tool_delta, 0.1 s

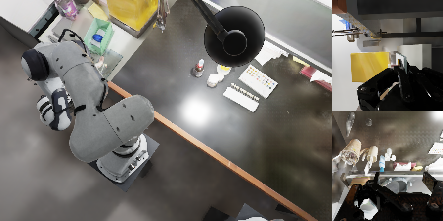R 591 627 64, 28 88 39, -82 1 57, 87. L -339 1157 521, 75 -1 66, 0 100 2, 6. Camera 1206, 0 96 29, 100 0 0

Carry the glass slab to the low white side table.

R500500500500500500501 L500506501500499500494
